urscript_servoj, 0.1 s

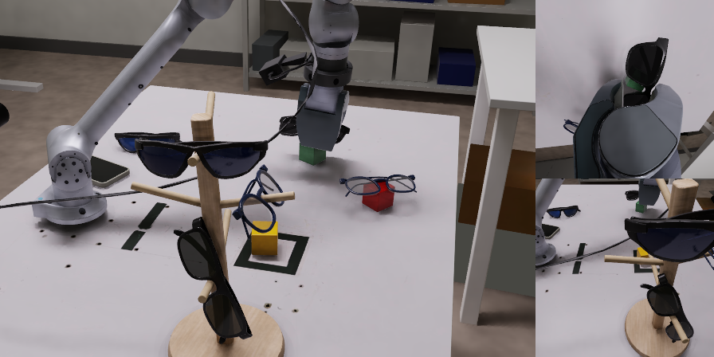R joints 33 135 -122 78 7 -54, 381 283 66, -8 9 -99, 6 99 9, 60. Camera 547 -857 594, -20 86 -48, 97 23 0
servoj([0.5678, 2.3494, -2.1368, 1.3632, 0.1199, -0.9491])
rq_move(106)

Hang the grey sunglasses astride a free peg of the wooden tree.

servoj([0.5620, 2.3458, -2.1368, 1.3657, 0.1123, -0.9305])
rq_move(134)
